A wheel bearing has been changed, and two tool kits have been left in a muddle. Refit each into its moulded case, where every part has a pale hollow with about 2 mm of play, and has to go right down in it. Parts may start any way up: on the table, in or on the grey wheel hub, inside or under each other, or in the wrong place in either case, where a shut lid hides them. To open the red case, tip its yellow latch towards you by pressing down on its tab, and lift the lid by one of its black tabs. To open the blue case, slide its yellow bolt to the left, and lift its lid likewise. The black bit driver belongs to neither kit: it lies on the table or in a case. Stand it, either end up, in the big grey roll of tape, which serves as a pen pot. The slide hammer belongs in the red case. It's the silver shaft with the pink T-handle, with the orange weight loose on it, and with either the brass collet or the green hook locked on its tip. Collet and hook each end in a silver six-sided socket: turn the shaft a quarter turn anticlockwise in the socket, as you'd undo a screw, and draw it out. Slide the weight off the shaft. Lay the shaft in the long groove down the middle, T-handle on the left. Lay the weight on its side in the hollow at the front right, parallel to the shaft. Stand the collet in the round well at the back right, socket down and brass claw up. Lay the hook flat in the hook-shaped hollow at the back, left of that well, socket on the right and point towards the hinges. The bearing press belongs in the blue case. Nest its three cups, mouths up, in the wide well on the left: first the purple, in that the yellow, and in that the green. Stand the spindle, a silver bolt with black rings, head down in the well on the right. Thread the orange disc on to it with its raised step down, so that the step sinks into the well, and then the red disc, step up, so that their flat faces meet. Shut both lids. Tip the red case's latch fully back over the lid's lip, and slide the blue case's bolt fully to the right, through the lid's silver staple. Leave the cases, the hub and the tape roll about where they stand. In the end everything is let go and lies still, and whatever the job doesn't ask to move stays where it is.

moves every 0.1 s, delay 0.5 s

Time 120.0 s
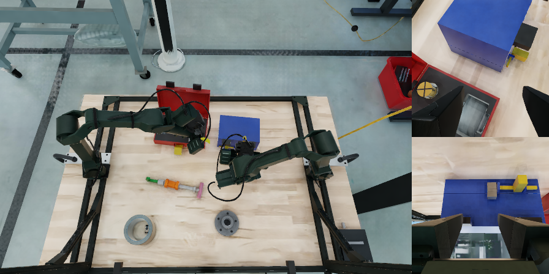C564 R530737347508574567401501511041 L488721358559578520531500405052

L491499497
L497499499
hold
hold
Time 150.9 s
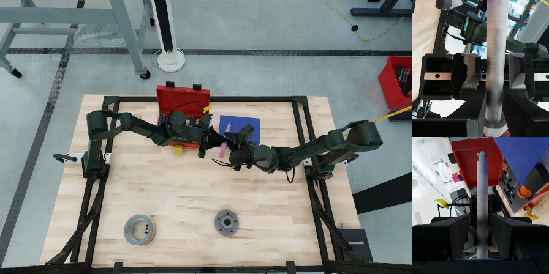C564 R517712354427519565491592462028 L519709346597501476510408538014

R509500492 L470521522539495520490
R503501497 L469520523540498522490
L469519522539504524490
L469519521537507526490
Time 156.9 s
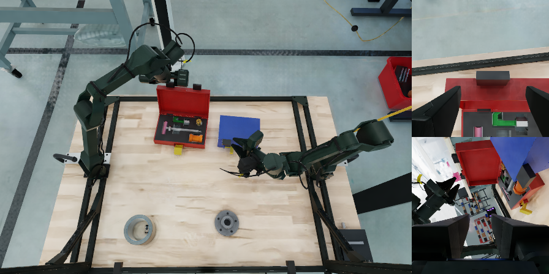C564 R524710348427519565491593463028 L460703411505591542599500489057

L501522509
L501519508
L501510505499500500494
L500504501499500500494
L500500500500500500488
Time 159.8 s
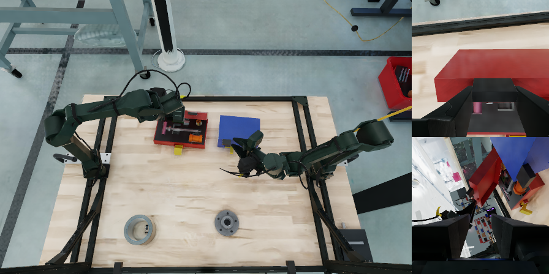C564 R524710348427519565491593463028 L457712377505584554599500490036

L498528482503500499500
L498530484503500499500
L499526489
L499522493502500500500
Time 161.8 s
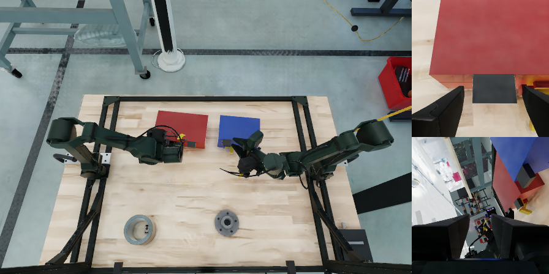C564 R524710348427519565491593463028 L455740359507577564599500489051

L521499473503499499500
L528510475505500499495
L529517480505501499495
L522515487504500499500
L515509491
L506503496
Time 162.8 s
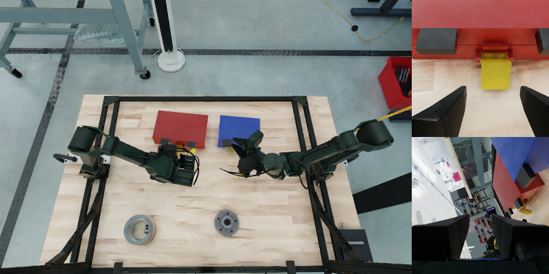C564 R524710348427519565491593463028 L467742346508571570599499490047

hold
L500507507
L501514514501501500500
L501516516
L502515515
L501509508500500501460
L499504503500500501460
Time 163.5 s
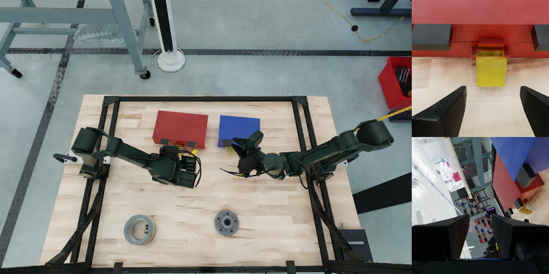C564 R524710348427519565491593463028 L468743347507571570599500490047

L500500500500500500466
L499500500500500500469
L499500500500500501469
L499501500500500500469
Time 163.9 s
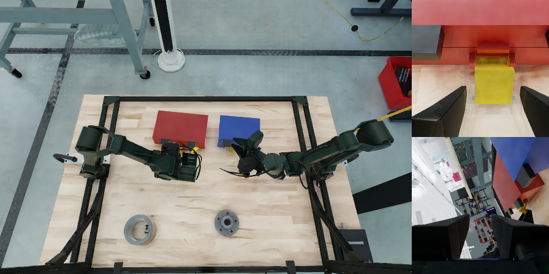C564 R524710348427519565491593463028 L469749352508571570599500489033

hold
L500498500491500501490
L499495500482500503490
L500492501475500503490
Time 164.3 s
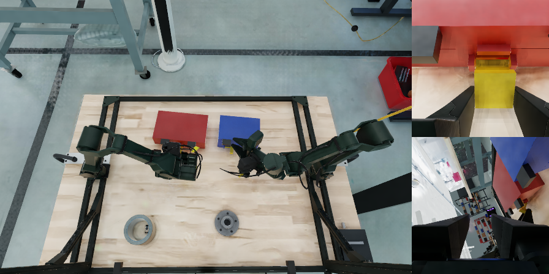C564 R524710348427519565491593463028 L469749352508571570599500489032

L500493501473501503490
L500493502473501503490
L500493502473501504490
L500493503473501504490
L500493504473500504490
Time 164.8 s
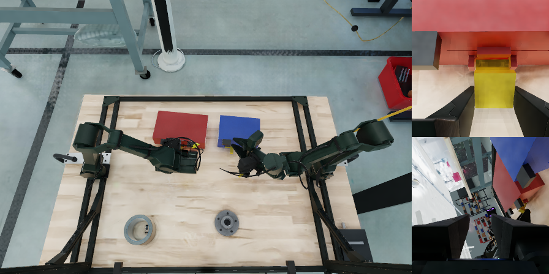C564 R524710348427519565491593463028 L469747352506586550599500489032

L500495504476500503490
L500495503480501502490
L500497502489501501490
L500499501496500500490
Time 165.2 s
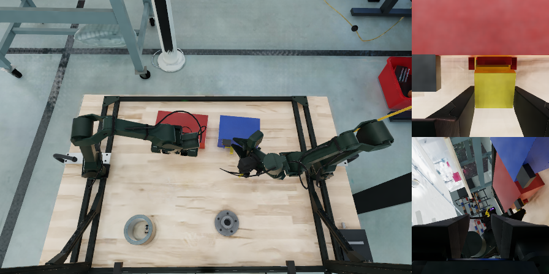C564 R524710348427519565491593463028 L469744354501599514599500489032

L500500500500500500514
L501499499500500500509
L501498500500500500507
hold
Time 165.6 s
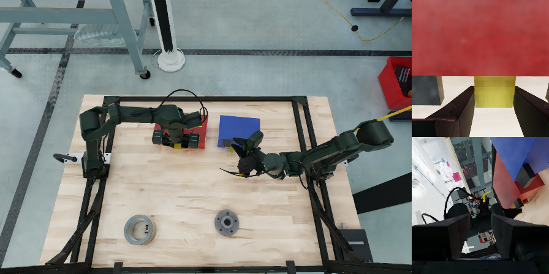C564 R524710348427519565491593463028 L468743355498600491599501488032

hold
hold
hold
hold
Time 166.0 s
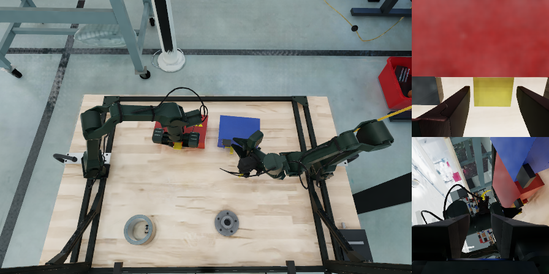C564 R524710348427519565491593463028 L469742355499600492599500488041

L500491500
L499481501
L490472496503510495500
L480469491505521490500
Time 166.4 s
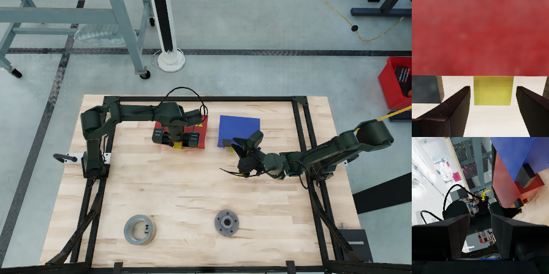C564 R524710348427519565491593463028 L469742355499600492599500488040

L472474486508530487500
L469479484509533487500
L475487487508525490500
L484491491506517493500
L493496496503507497500
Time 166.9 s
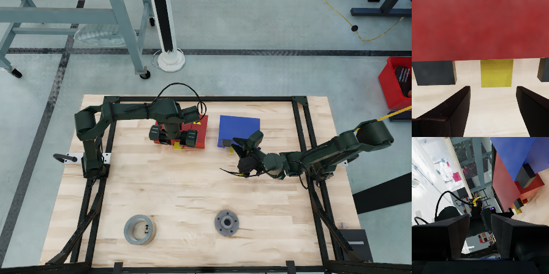C564 R524710348427519565491593463028 L463731352506600496595493470040

L497499499
hold
hold
hold
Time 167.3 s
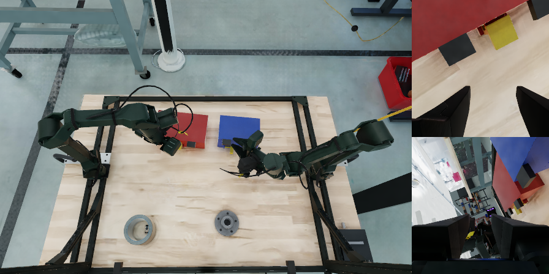C564 R524710348427519565491593463028 L455726348518598501580486441040

hold
hold
hold
hold
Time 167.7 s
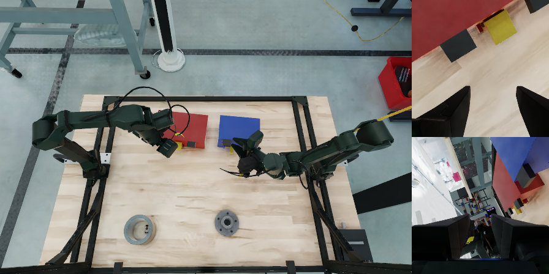C564 R524710348427519565491593463028 L455726348519598501579486440040

hold
hold
hold
hold
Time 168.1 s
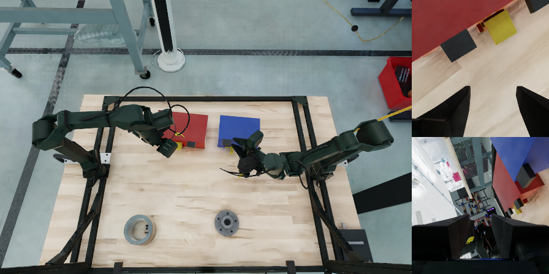C564 R524710348427519565491593463028 L455726348519598501579486440040

hold
hold
hold
hold
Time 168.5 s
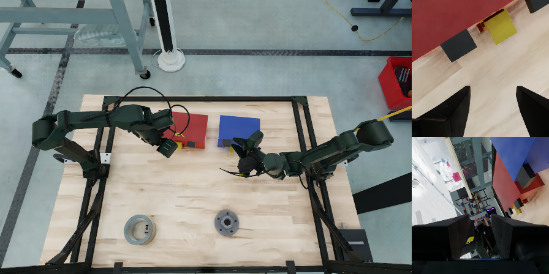C564 R524710348427519565491593463028 L455726348519598501579486440040

done
